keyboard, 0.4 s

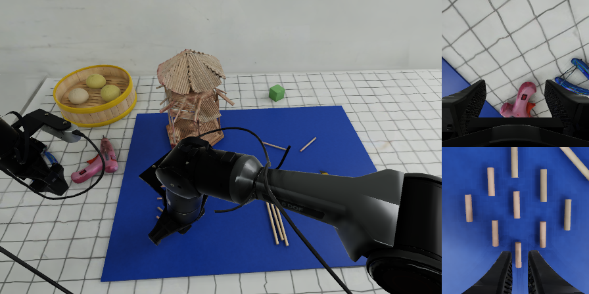R -77 502 244, -14 98 12, 64 0 77, 10. L -339 441 304, 7 99 12, -88 1 48, 70. Camera 535, 0 75 66, 100 0 0

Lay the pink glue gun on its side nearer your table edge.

R> d44 r28 s4 i1 e3 j1 z50 L> d5 f9 w49 i1 e9 x1
